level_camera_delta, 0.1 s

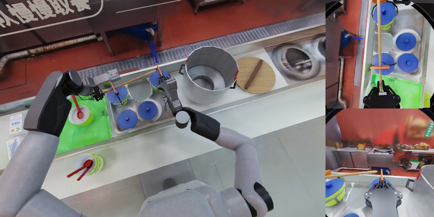R -5 686 423, -36 10 93, 93 -1 36, 6. L -307 700 333, 4 95 31, 39 27 -88, 10. Camera 845, 0 94 34, 100 0 0

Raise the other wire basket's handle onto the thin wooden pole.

R501495501501500501494 L499497500498500505490
